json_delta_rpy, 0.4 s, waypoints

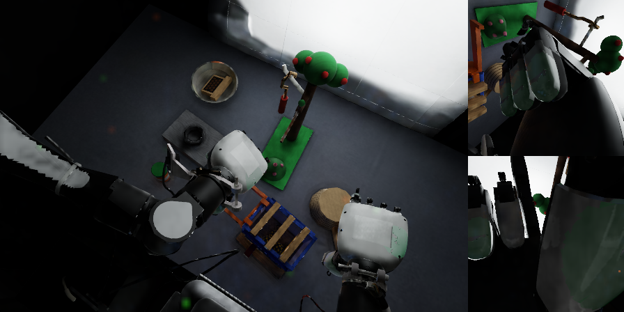R 360 -122 170, 25 38 -89, -95 -7 -30, 89, tips 30 129 74, 31 14 82, 22 75 8, 38 73 -4, 53 71 -16. L 333 115 154, -4 -14 -99, 98 -19 -1, 89, tips 21 -130 81, 22 -16 85, 19 -74 16, 36 -73 4, 52 -73 -8. Camera 186 16 740, 32 19 -93, 51 -86 0

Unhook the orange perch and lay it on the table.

{"right": {"position": {"x": 43.0, "y": -88.4, "z": 26.0}, "rotation": {"roll": -13.7, "pitch": -11.9, "yaw": 9.8}, "grip": 1.00, "thumb": {"thumb_x": 0.2, "thumb_y": -1.1, "thumb_z": 0.1}, "index": {"index_x": 0.0, "index_y": 0.2, "index_z": 0.0}}, "left": {"position": {"x": -5.4, "y": -38.0, "z": -30.0}, "rotation": {"roll": -1.8, "pitch": -0.4, "yaw": -0.6}, "grip": 1.00, "thumb": {"thumb_x": 0.1, "thumb_y": 0.2, "thumb_z": 0.0}, "index": {"index_x": 0.2, "index_y": -0.6, "index_z": 0.0}}}
